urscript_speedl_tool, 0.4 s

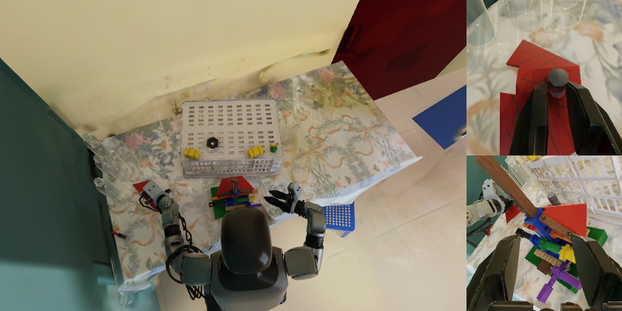R 138 980 301, -87 22 44, 48 59 65, 40. L -343 1096 363, -64 50 59, 68 2 73, 15. Camera 1163, 0 90 43, 100 0 0

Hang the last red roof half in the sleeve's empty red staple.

speedl(in_tool([0.000, 0.000, 0.000, 0.00, 0.00, 0.00]), a=5) # right
rq_move(131) # right
speedl(in_tool([0.001, 0.001, -0.001, 0.00, 0.00, 0.00]), a=5) # left
rq_move(255) # left
